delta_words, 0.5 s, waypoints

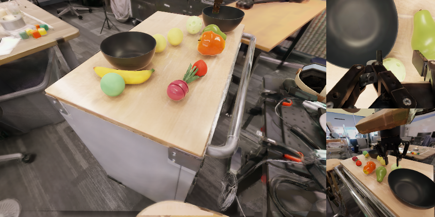R 192 190 661, 2 99 14, -25 14 -96, 49. Camera 294, 0 75 66, 100 1 0

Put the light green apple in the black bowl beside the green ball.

R left 66 down 16 away 22 tipnear 8 tipleft 1 open 39
